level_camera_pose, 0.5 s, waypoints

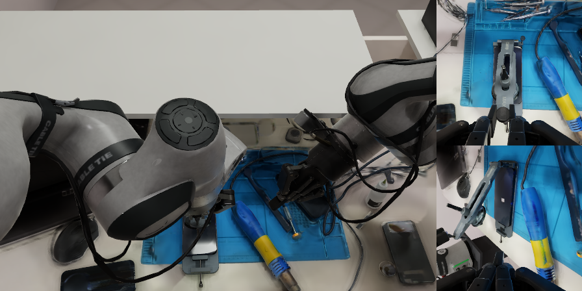R 114 696 424, -69 66 -29, 66 74 11, 0. L -40 662 384, -2 97 25, 100 0 5, 20. Camera 838, 0 77 64, 100 0 0
R528674356431566471566574511000 L490665346498597525600500505020

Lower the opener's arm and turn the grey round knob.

R524675356429564472564576512000 L491681337499599517600500505000
